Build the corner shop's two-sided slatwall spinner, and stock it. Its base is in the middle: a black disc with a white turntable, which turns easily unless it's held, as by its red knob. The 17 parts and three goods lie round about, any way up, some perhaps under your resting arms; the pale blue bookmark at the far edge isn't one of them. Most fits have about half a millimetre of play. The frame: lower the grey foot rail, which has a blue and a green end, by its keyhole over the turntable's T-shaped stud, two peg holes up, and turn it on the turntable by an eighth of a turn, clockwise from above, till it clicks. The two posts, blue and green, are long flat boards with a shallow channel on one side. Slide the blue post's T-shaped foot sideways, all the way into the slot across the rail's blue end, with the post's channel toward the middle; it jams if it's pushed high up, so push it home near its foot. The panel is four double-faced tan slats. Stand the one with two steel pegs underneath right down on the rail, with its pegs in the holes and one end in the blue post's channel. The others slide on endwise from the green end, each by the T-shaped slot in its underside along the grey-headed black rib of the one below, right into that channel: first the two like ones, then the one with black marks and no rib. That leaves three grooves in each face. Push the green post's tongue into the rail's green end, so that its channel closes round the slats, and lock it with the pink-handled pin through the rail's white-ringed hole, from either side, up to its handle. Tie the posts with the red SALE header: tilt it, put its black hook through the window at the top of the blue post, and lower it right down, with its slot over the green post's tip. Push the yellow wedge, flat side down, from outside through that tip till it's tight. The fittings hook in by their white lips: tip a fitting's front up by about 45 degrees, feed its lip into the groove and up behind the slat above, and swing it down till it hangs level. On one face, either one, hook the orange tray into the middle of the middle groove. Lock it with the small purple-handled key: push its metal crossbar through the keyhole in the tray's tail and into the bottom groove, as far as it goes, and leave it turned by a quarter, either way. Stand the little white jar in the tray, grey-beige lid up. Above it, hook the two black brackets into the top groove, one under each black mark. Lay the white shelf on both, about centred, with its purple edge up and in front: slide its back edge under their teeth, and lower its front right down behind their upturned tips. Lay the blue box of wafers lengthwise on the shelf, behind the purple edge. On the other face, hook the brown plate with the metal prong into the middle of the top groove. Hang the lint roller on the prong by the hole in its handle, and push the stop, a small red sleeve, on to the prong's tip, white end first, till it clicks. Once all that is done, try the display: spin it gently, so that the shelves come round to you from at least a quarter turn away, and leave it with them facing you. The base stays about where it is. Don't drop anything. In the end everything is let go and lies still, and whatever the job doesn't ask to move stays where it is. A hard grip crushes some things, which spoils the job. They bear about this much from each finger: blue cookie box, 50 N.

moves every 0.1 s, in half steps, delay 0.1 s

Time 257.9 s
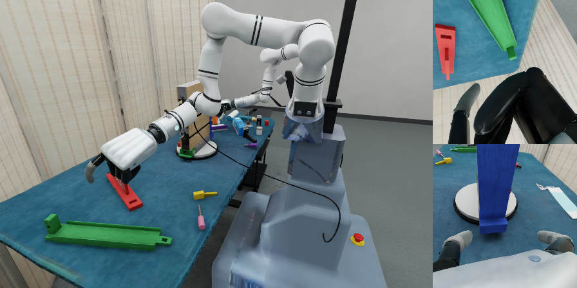C524 R492593558447546429417486554089e572514566 L435572363428568515462479410072e499488414

L519536482503488493500
L523538488504488491500
L528550486505484489500
L537566485506482485500
